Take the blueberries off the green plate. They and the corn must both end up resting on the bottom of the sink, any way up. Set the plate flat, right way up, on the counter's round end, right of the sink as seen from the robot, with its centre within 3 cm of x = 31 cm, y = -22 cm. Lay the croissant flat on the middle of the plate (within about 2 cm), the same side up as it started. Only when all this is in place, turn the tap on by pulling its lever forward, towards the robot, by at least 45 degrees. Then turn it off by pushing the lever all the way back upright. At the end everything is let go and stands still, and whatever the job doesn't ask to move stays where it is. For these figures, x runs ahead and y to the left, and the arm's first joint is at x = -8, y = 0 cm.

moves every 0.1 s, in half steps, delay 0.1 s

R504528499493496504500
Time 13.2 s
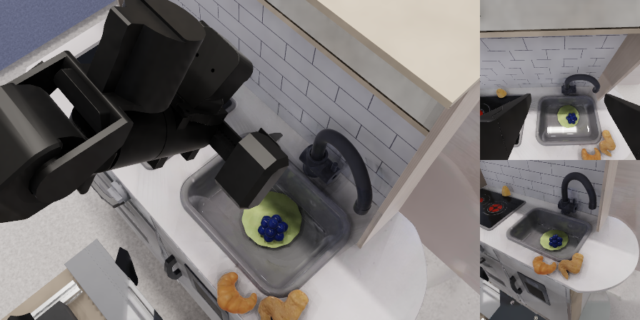C563 R504612321558563551564503424086

R508554499488494510500
R514594498478490517491
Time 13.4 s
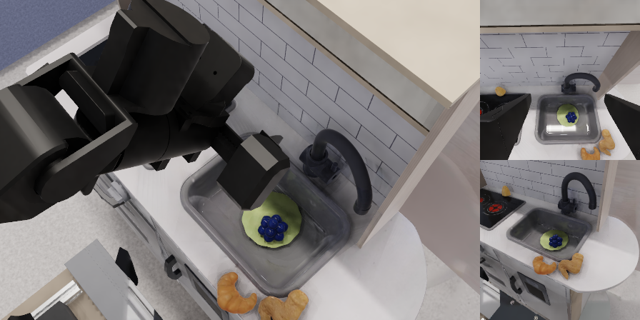C563 R504615321556566550566502424086

R518616496473486521491
R520634496467484523489
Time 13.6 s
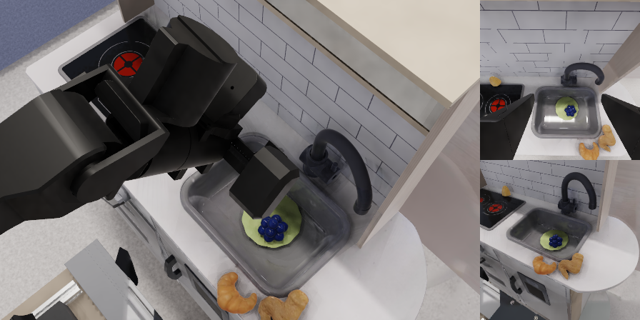C563 R505625320550573547568500427077

R522636495467484523494
R520636496467486521492
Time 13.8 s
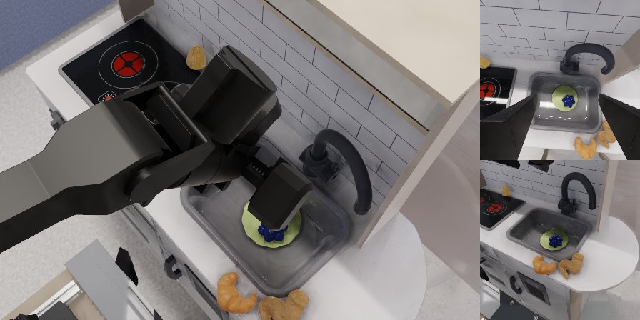C563 R507639320541582541572499431068

R521636493466486519500
R519636494466486519500
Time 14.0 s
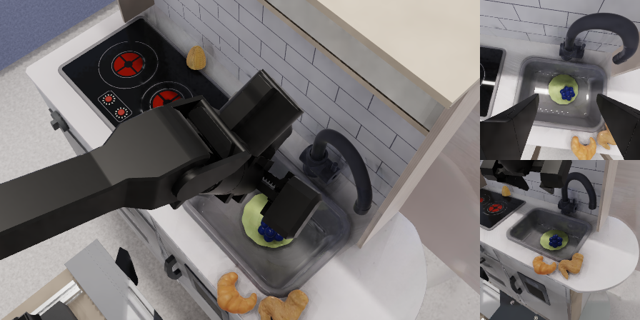C563 R509652319532589533576497435064

R521634493466486517500
R518616496471490513500
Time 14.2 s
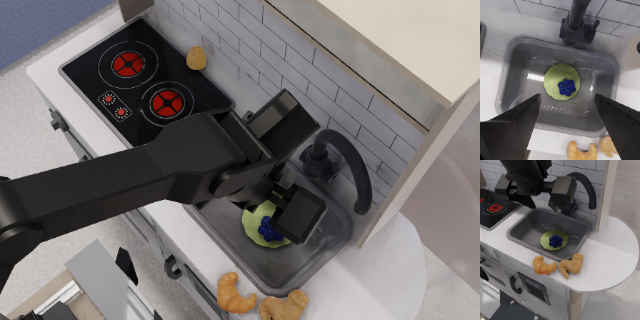C563 R511666319524594524580495440063

R518598496476492510500
R513570500485494507500
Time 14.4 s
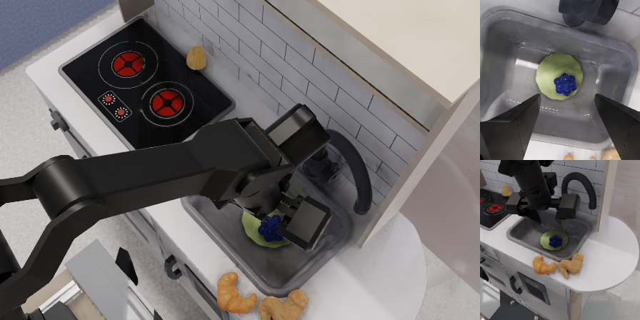C563 R512678318519597515582493443063

R508554499491498505500
R504526501
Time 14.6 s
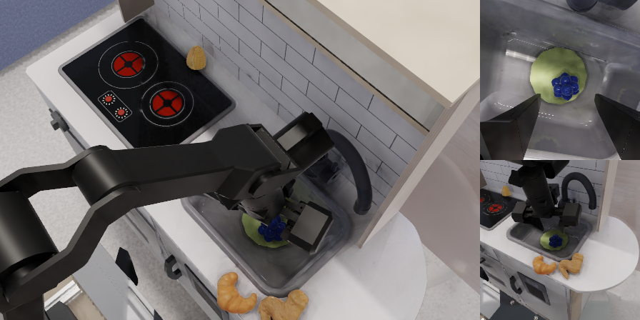C563 R513684318516598511583492445063

R502508499
hold
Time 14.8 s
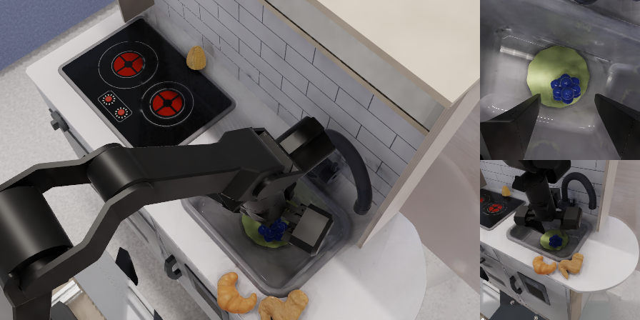C563 R513687318516598510583492445063

hold
R504520499
R508542498
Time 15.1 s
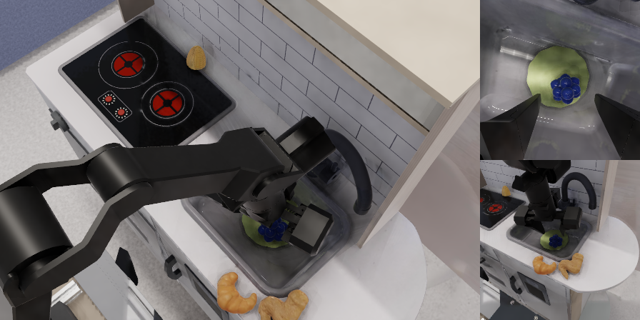C563 R514687318516598510583492445063

R506548498
R503538501
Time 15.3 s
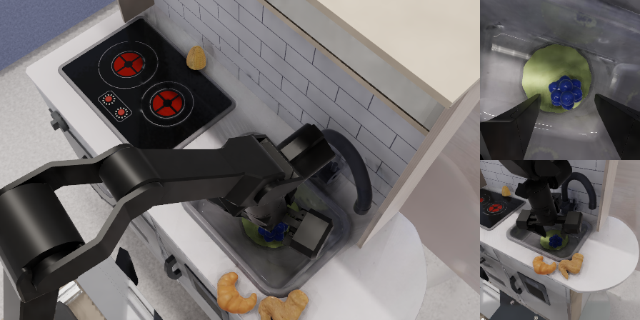C563 R514692317516598510583492445063

R504520499500498500469
R503508501502498499469
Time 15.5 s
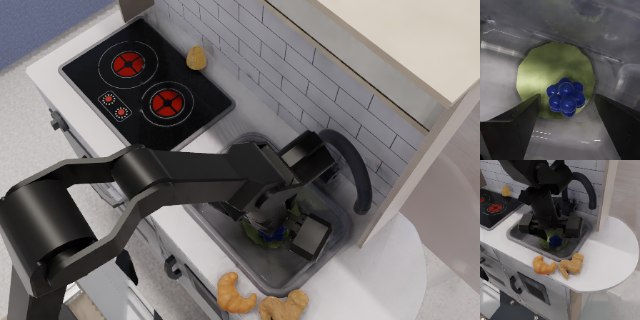C563 R515695317516598510583492445057

R500502500500500500482
R500500500500500500492
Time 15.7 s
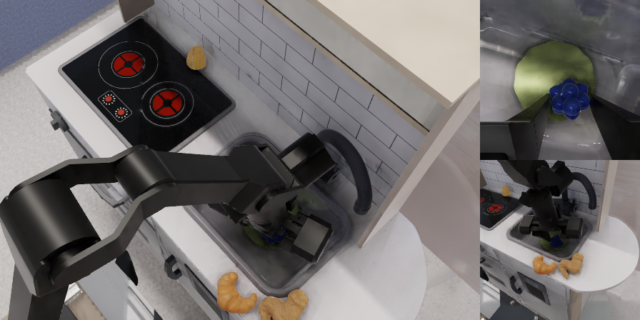C563 R515695317516598510583492446041

R500500500500500500492
R500500500500500500491
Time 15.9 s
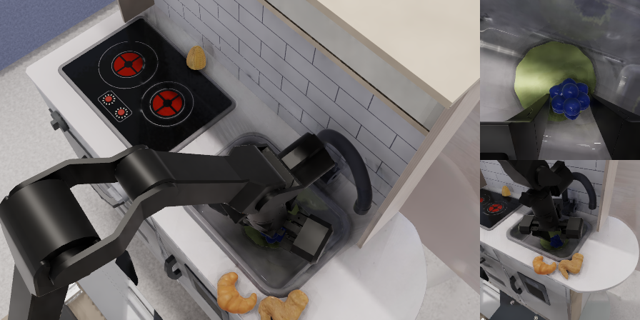C563 R515695317516598510583492445041

hold
R499484498500500500505
R496468495
R497468470492500502500
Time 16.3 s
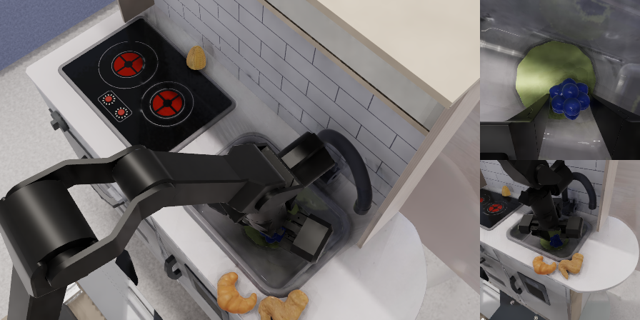C563 R514694317516598510583492445042

R497478444487502506500
R496498434484502509500
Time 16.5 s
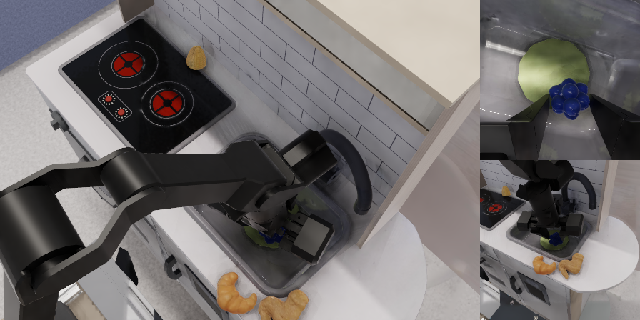C563 R514691314515599508583492445042

R497510438483502512500
R497524463490502507500
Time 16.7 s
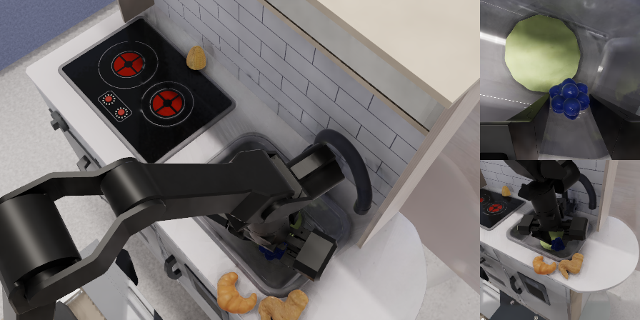C563 R514690307511599502583492445042

R500530485
R499522498498498501514
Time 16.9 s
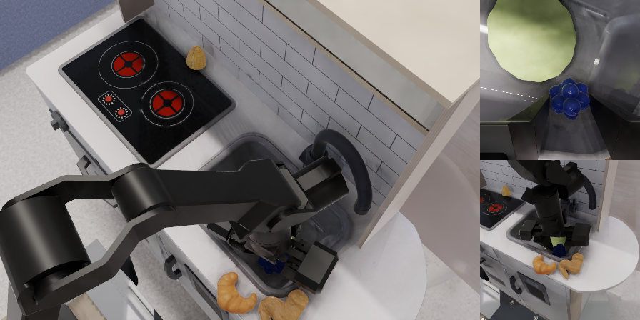C563 R513693304509600499583492445042

R500508500498500501512
R503500501500500500508
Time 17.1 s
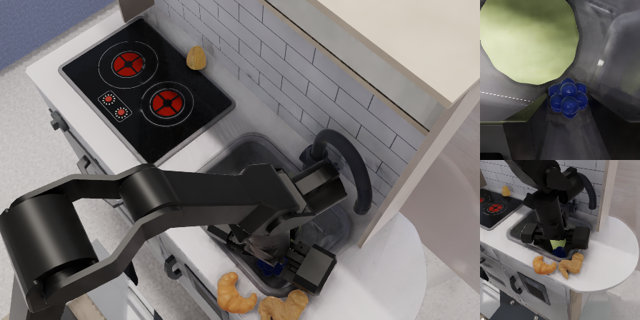C563 R513695304509600499583492445051

hold
hold
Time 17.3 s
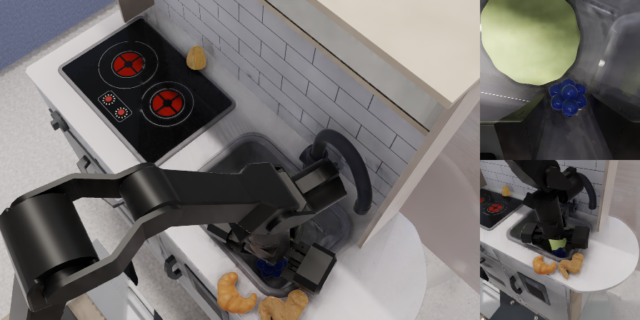C563 R513695304509600499583492445052

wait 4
R498484501
R499468503502502499500
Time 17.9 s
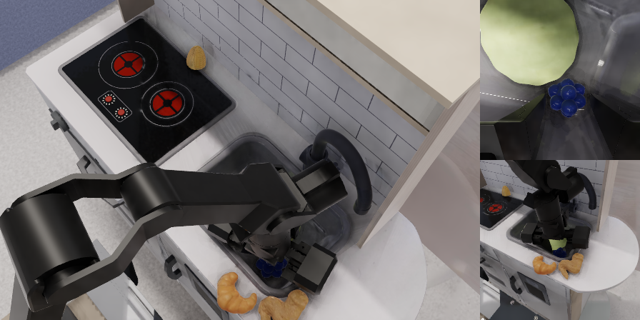C563 R513694304509600499583492445052

R501468531510516493500
R505476557519528488500
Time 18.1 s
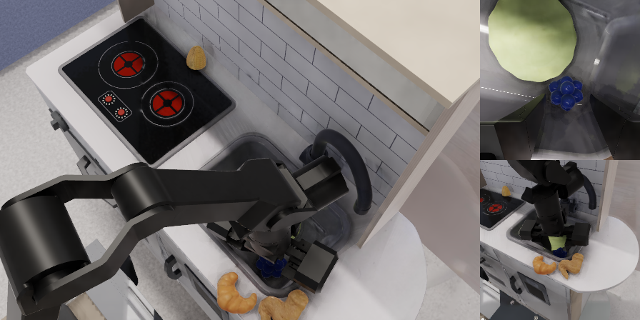C563 R514691304510600499582491444052

R500498573522544495484
R495516577522556504484
